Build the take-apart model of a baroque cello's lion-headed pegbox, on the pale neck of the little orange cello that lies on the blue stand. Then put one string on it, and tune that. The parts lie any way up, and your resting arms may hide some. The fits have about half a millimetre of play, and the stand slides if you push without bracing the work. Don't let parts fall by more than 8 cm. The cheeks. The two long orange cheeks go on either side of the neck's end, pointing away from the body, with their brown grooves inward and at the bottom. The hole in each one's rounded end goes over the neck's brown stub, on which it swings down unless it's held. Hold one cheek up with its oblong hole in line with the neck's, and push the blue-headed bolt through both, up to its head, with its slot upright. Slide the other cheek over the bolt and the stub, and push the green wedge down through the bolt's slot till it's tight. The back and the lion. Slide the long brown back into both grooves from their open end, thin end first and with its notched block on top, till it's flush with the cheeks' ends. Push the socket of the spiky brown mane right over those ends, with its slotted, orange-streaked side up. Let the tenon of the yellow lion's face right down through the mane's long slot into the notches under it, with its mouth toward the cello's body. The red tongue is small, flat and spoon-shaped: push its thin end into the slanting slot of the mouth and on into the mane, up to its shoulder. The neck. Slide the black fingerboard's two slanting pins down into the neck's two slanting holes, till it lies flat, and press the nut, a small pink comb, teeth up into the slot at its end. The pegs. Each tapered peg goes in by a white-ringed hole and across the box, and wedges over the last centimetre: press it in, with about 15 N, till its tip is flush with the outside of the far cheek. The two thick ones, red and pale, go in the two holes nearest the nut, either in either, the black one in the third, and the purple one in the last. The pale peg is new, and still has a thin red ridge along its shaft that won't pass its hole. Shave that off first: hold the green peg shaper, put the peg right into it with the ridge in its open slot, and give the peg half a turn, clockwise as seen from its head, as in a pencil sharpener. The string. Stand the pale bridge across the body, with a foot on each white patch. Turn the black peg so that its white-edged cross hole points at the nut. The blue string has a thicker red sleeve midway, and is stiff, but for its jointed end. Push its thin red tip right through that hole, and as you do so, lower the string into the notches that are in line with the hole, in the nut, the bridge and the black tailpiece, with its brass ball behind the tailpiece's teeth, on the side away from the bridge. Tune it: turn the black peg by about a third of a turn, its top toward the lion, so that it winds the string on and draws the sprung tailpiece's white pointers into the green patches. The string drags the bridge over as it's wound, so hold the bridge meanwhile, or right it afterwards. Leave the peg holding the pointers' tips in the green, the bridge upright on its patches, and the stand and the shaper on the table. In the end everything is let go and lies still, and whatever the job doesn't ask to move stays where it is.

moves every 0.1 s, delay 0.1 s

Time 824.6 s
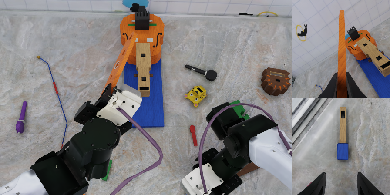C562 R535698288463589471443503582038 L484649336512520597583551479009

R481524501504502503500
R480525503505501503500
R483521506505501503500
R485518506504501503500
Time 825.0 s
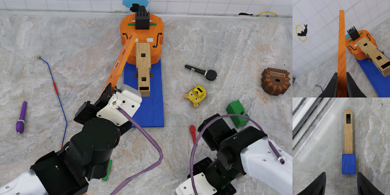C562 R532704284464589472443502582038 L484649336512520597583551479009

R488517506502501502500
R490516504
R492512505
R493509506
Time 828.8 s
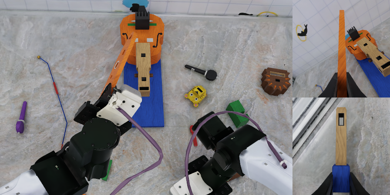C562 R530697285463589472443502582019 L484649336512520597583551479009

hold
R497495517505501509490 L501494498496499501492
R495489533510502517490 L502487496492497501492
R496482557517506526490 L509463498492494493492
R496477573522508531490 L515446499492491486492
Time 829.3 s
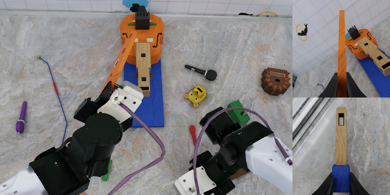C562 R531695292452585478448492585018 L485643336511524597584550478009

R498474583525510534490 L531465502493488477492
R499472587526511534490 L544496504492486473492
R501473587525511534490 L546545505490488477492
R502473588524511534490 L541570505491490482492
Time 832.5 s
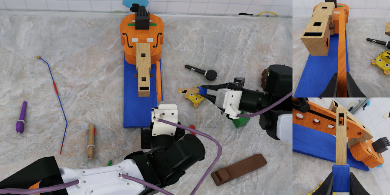C562 R540682350411526537512434574019 L512684338498533594600500502009

L500501496
L499501493499501500492
L497500492
L497497491
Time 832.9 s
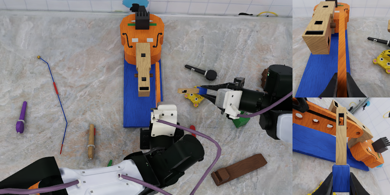C562 R540682350411526537512434574019 L511684338498533594600501502009

L499497493
L501499495
L502501496
L502502496
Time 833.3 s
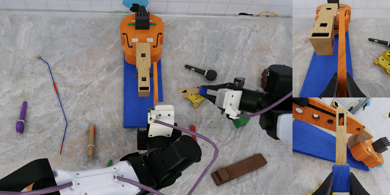C562 R540682350411526537512434574019 L510683337498533594600500502009

L503502495
L502502496
L501502497
L501502497
L501502497
L501502497
L500502498
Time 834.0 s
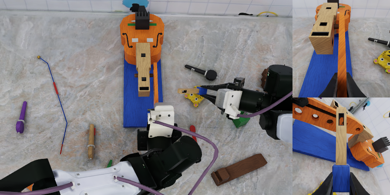C562 R540683350411526537512435575019 L510683337499533594600500502009

hold
hold
hold
hold
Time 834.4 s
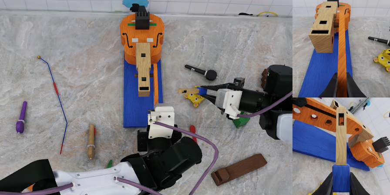C562 R540683350411526537512435575019 L510683336498534594600500502009

L498500502
L495499503499499500492
L496499503
L497499502
L498499501
L498500502
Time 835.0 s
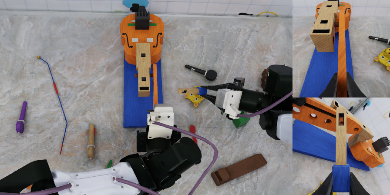C562 R540683350411526537512435575019 L509683336499534594600501501009

L498500502
L499500502
L498500502
L497500502
L497500501
L497500501
L495500502
L493501502
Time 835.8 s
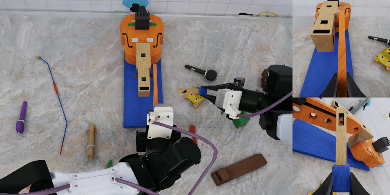C562 R540683350411526537512435575019 L509683336499535594600500501009

L494501502
L494501502
L495501503
L495501503
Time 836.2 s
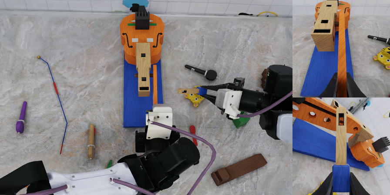C562 R540683350411526537512435575019 L509683336500535594600499500009

L495502503
L495501503
L495501503
L495501503
L495501503
L495501503
L495501503
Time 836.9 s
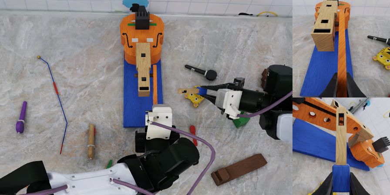C562 R540683350411526537512435575019 L509683336500535594600499500009

L496501503
L496501502
L496501502
L496501502
L497501501
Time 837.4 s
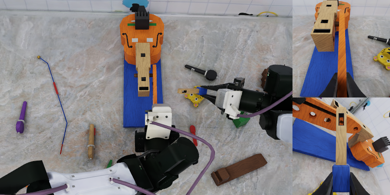C562 R540683350411526537512435575019 L509683336500535594600499500009

L497501501
L498501500
L498501500
L498501500
L498501500
L498501500
L498501500
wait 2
L504501498500500500492
L509500497499501499492
L509500497
L509499497
L507499499
L505499501500500499492
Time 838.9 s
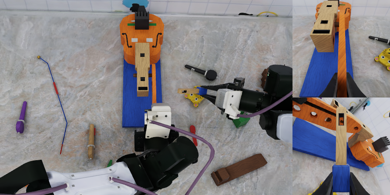C562 R540683350411526537512435575019 L508683336500535594600499501009

L505499501
L505500501
L505500501
L505500501
L505500500
L505500501
L505500501
L505500501
L505500500
L504500500
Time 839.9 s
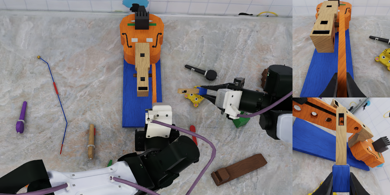C562 R540683350411526537512435575019 L509683337499535594600500501009

L504500500
L504500499
L504500499
L503500499
L503500499
L503500499
L503500499
L503500499
L503500499
L503500499
L502500499
L502500499
L502500499
L502500499
L502500499
L504500498
L505501498499500501492
L505501498
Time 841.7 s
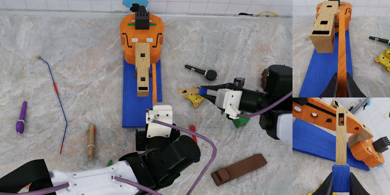C562 R540683350411526537512435575019 L509683337498535594600499502009

L505500498499501501492
L502501497
L499502497499503501492
L499502497499503501492
L499502497499503501492
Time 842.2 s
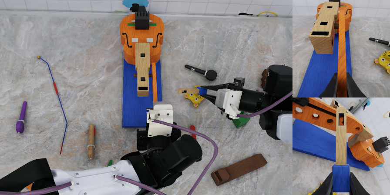C562 R540683350411526537512435575019 L509683337498534594600498503009

L499502497499503502492
L499502497499503502492
L499502497499503502492
L500501498499502502492
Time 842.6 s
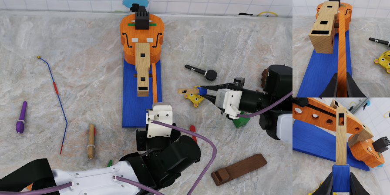C562 R540683350411526537512435575019 L509684337498534594600499502009

L500499498
L500497499
L501497499
L501497499
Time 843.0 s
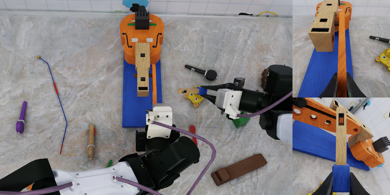C562 R540683350411526537512435575019 L509684337498534594600500502009

L501497499
L501497499
L501497499
L501498500
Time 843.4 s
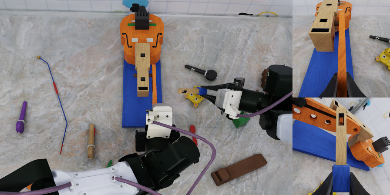C562 R540683350411526537512435575019 L509684337499535594600501501009

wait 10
L503500499
L506501498500500500492
L506500498
L505500499
L502499501
